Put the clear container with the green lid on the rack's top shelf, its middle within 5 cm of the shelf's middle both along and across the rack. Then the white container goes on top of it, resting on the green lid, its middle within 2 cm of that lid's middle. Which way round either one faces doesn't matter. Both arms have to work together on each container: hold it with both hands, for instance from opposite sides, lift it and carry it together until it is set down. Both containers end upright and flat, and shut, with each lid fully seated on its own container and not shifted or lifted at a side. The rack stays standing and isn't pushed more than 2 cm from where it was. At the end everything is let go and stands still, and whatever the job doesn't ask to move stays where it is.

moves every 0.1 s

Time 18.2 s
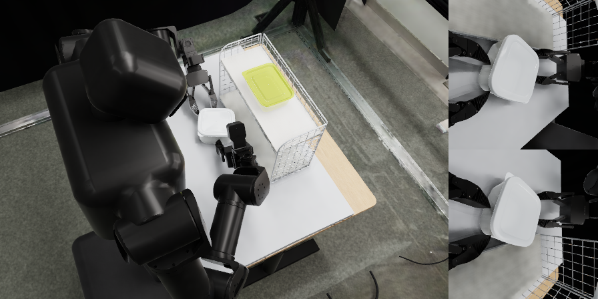C559 R503776418475558577595500531047e488732291 L486776444526558423405500468046e400712455

R493488502 L497491493
R491481501e507498496 L495484493
R491473502e510497496 L495477493e485482509
R492469502 L495474493e484479510
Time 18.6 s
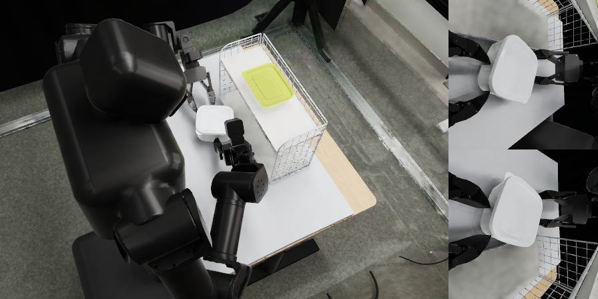C559 R501770417475559577595501530047e490732290 L485769443526558423405500468046e396708456

R493477503 L496484494
R494489503 L497495494
R495494504 L498500495
R496494504 L499499495
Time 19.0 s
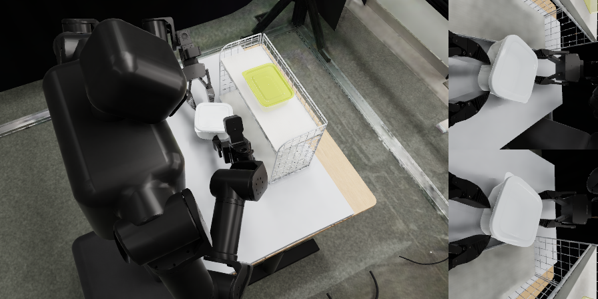C559 R501768417475559577595501530047e490731290 L484766443526558423405501468046e394705458

R496494504 L499499495
R496494504 L499499495
R496494504 L499499495
R496494504 L499499495
R498486493 L501492485
R499478482 L503484474
R501469471 L504474462
R502464465 L505468455
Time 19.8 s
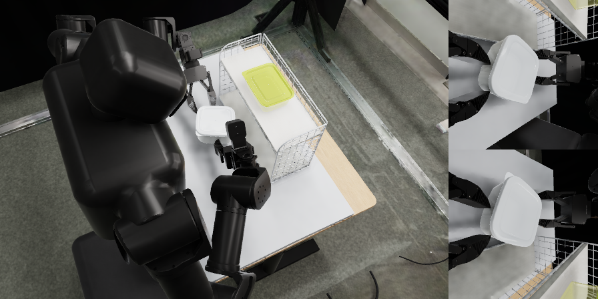C559 R503760407476559577595500530047e491729281 L486759433526558423405500467046e390701458

R504460462 L506464453
R504458462 L506462453
R505456465 L507460455
R505455467 L508458457
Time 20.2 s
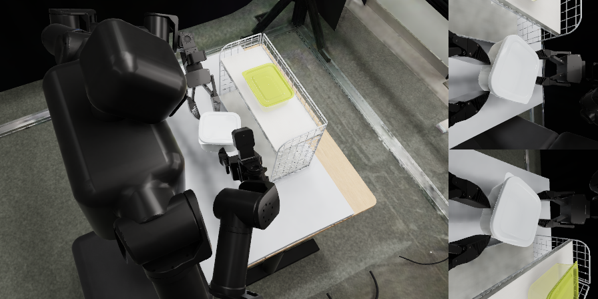C559 R506745390475559577595501530047e493725269 L490745416526558423406500467046e388697460

R507450473 L509453463
R508447478 L510449469
R511444486502498499500 L513446477
R513443492502498499500 L515445482500501498500
